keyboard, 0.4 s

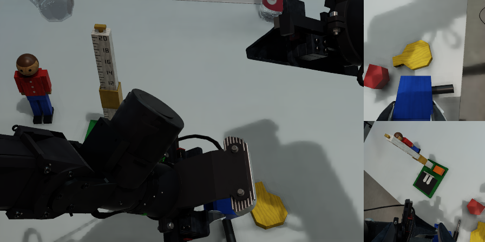R 92 352 377, -67 64 37, 74 54 41, 40. L 40 535 309, 64 72 27, 8 29 -95, 30. Camera 623, 0 77 63, 100 0 0

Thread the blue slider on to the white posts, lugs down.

R> a20 f48 w4 k31 e23 j4 x1 L> a37 r5 w23 i36 e16 j9 x30
